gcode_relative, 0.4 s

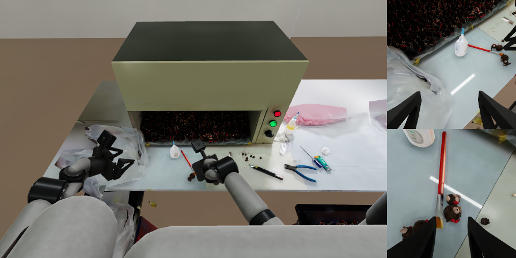R 498 35 40, 52 31 -80, 51 -86 0, 34. L 456 295 173, 66 -53 -53, -64 -77 -2, 63. Base. Camera 66 57 717, 69 0 -72, 0 -100 -1

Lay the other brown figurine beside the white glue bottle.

T1 G91 G1 X2.1 Y1.5 Z0.9 A0.2 B-0.1 C-0.1 S35.3
T2 G91 G1 X0.0 Y0.0 Z0.0 A0.0 B0.0 C0.0 S64.3
